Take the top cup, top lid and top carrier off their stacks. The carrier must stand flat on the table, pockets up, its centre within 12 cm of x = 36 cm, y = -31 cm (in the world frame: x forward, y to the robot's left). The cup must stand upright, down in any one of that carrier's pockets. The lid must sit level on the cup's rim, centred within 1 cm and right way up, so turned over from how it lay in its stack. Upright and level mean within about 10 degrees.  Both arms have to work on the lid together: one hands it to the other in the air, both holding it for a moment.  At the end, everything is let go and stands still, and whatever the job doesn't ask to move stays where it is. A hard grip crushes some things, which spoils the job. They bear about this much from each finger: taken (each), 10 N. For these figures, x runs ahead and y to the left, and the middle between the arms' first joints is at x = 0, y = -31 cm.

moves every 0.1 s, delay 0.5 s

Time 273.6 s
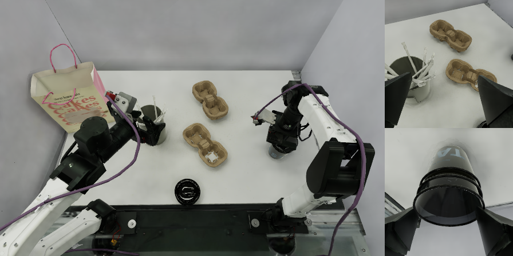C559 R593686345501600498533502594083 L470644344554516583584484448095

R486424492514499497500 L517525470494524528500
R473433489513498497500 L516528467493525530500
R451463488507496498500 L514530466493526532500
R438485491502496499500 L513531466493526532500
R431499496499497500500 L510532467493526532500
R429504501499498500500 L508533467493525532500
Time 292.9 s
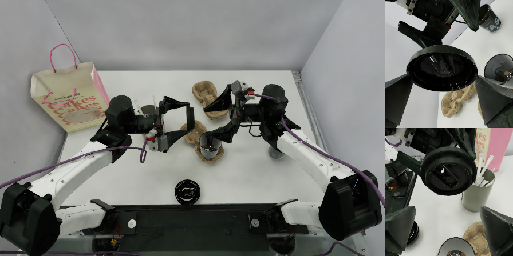C559 R513646343400503499499503600095 L500644344600505506499581441089

R499499503
R500498502
R500496501
R500496501
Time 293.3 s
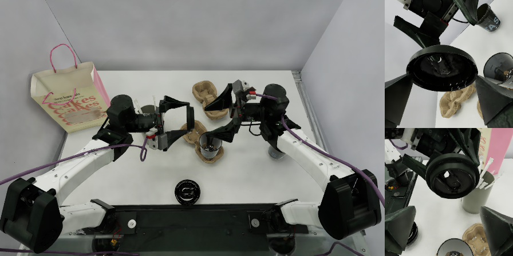C559 R513645343400502498498502600095 L500645345600505505499580440089

R500497501
hold
hold
hold
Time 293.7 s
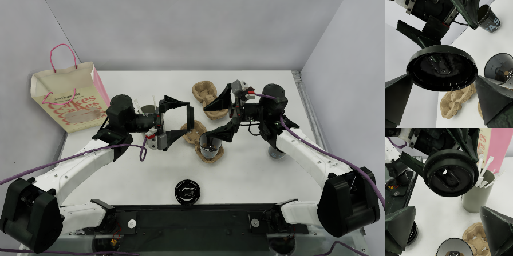C559 R513646344400502498498503600095 L500645345600504504499581441089

R492497500500500500494
R484495501500500500494
R484495501500500500490
R481498500499501500495
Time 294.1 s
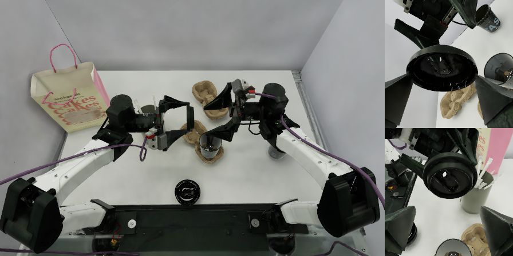C559 R513645344400502498498502600095 L500645345600504504499581441089

R483502501
R482503501498502499500
R486502502
R488501502
R489502501
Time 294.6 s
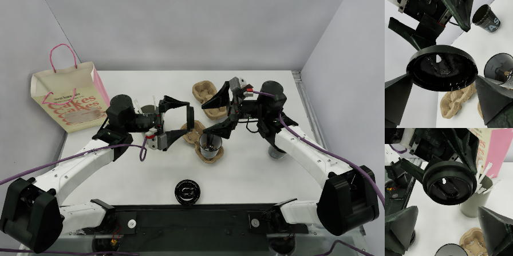C559 R510643344400501497497500600086 L500645345600504504499581441089

R487503501
R489504500
R489504501
R490503501
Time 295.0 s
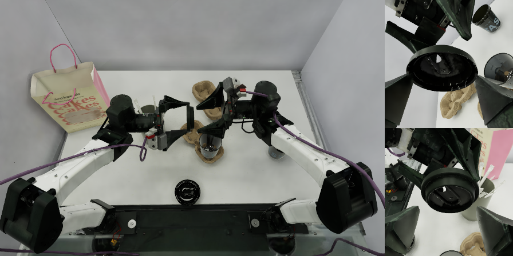C559 R506643344400502497497500600084 L500645345600504504499581441089

R491502500
R492502500
R495502500
R495502500
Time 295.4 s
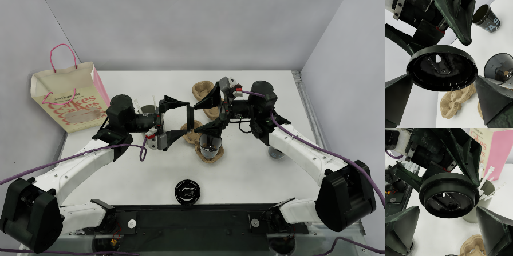C559 R504643344400502497497500600084 L500645345600505504499580441089

R496503499
R496503499
R496503499
R498503500
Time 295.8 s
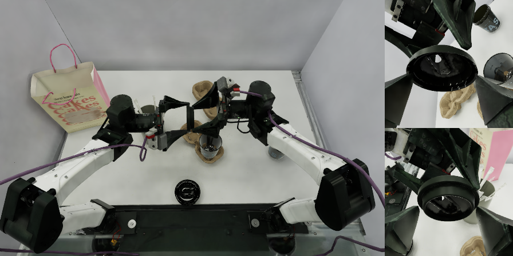C559 R502643344400502498498500600084 L500645345600505504499580440089

R499502500
hold
hold
hold
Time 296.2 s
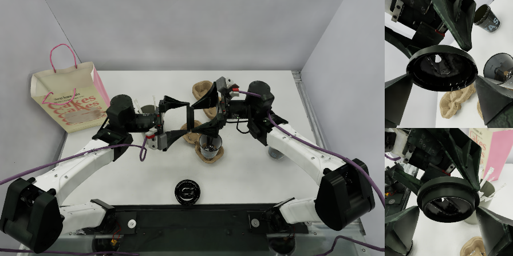C559 R502643344400502498498501600084 L500645345600505504499580440089

hold
R500499499500500500494
R500500499500500500494
R500499499500500500488
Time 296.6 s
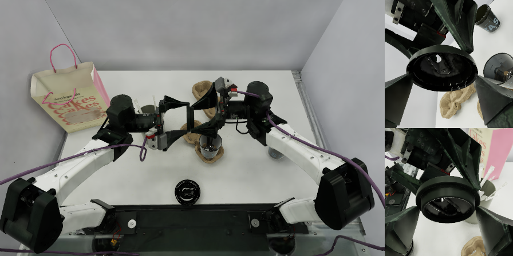C559 R501644344400503499499502600084 L500645345600505504499580440089

R500499499500500500492
R500499500500500500494
hold
hold
hold
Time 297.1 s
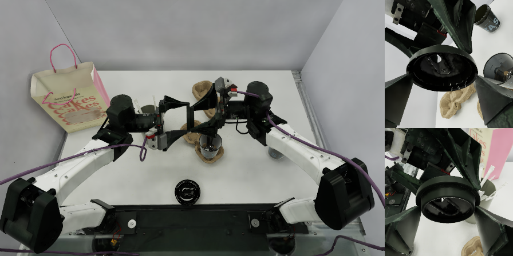C559 R501644344400503499499502600078 L500645345600505504499580440089

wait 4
L501499499501500500506
L501499499501500500506
L501499499500500500505
L501500499
L501500499
hold
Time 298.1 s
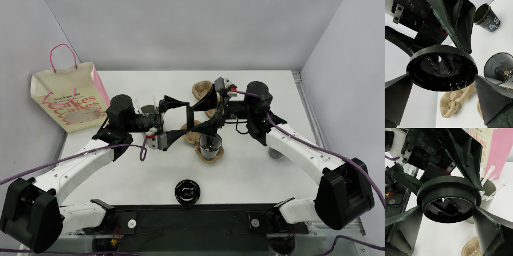C559 R501644344400503499499502600074 L500645345600505505499580440089

L486499498
L471498497500499500500
R509501500500500497500 L452494490500489500500
R518503501500500494500 L439492480500481500500
R521508500500500487500 L439492471500477500500
R522511499501500481500 L440493473499473501500
R521519495500499474500 L451503484495475501500
